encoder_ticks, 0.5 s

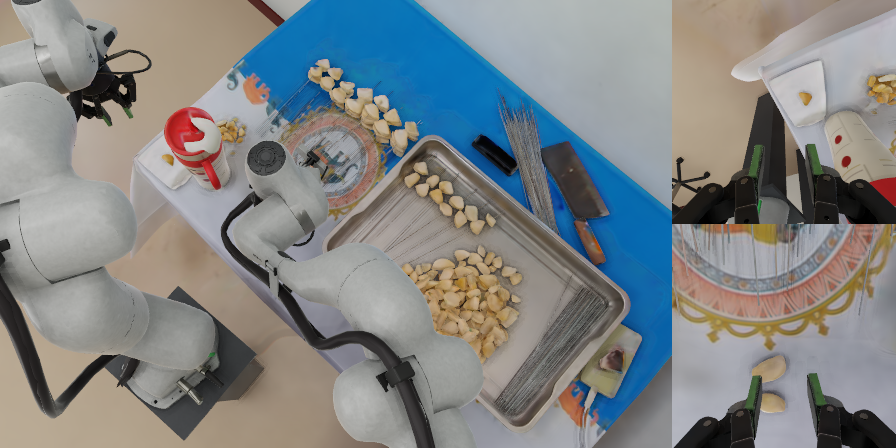R joints 39 49 28 -84 -28 127 79, 360 318 50, 3 0 -100, -4 -100 0, 44. L joints 24 -1 32 -129 -1 118 -5, 268 690 197, -8 -16 -98, 89 -46 0, 41. Camera 133 -17 1363, 20 17 -97, 64 -77 0
2490,2604,2364,1093,1730,3493,2952,44,2321,2034,2409,579,2042,3393,1997,41

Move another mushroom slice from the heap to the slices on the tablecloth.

2366,2456,2401,885,1774,3542,2866,44,2321,2034,2409,579,2042,3393,1997,41
